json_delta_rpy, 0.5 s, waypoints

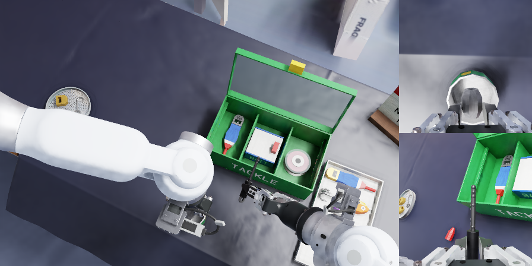R 429 -15 152, 31 71 -63, 30 -71 -64, 15. L 353 85 81, 1 0 -100, 1 100 0, 26. Camera 170 -13 1026, 35 15 -92, 38 -92 0

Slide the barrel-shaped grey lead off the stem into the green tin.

{"right": {"position": {"x": 0.1, "y": 0.0, "z": 0.1}, "grip": 0.00}, "left": {"position": {"x": -3.7, "y": 3.4, "z": -47.8}, "rotation": {"roll": 0.2, "pitch": 0.5, "yaw": 0.1}, "grip": 0.15}}
